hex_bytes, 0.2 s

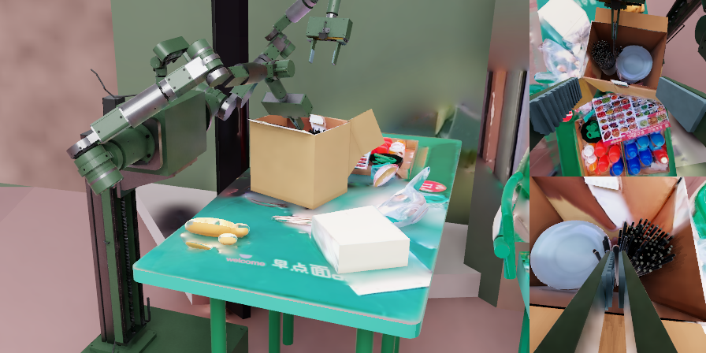R 120 575 2080, 41 76 51, 83 -8 -55, 5. L 207 382 2262, -20 90 -39, -87 1 49, 85. Camera 847, 0 34 94, 100 0 0

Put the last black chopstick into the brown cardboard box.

79B7EA8968047F4802FFF800800800800800800002
